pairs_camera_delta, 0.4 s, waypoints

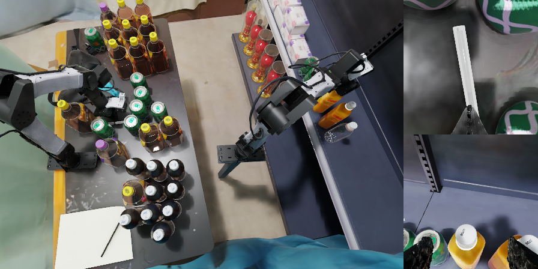R 582 -214 820, 79 -11 60, 35 89 -30, 62. L -386 -70 927, 26 60 76, -2 79 -62, 0. Camera 896, 4 -32 -95

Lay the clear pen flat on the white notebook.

R: position x=+0 y=+0 z=+0 grip=+1 | L: position x=+2 y=-2 z=-12 rotation rx=+1.1 ry=-0.4 rz=+2.4
